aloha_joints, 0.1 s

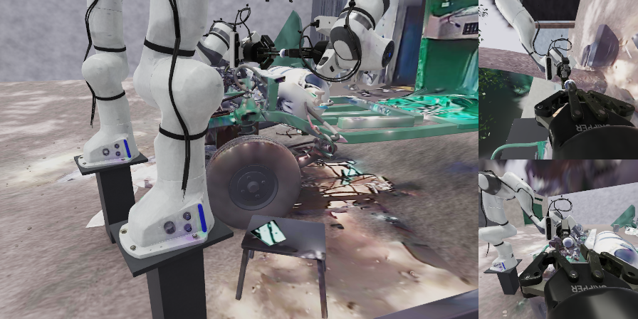R joints 6 9 -15 -122 85 80 48, 530 -103 744, -3 100 0, 100 3 0, 55. L joints -32 6 25 -126 -97 95 40, 527 -26 741, 3 -100 0, 0 0 -100, 4. Camera -251 -892 761, 54 77 -35, 82 -57 0
[-0.563, 0.104, 0.444, -2.193, -1.702, 1.665, 0.705, 0.04, 0.099, 0.158, -0.263, -2.122, 1.477, 1.402, 0.839, 0.63]

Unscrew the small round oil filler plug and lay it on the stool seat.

[-0.563, 0.103, 0.449, -2.195, -1.700, 1.663, 0.706, 0.00, 0.099, 0.158, -0.263, -2.122, 1.477, 1.402, 0.839, 0.63]
